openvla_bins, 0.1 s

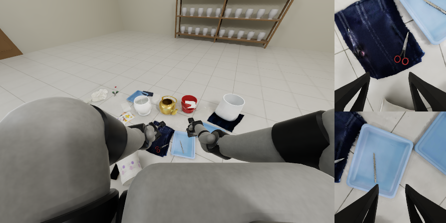R 202 185 886, 1 40 92, 99 -14 5, 41. L -91 196 891, 14 46 88, 65 63 -43, 61. Base. Camera 1003, 0 -69 -72

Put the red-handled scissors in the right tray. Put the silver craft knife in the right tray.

126 130 133 128 127 128 117 128 126 134 128 129 132 175 128 128 128
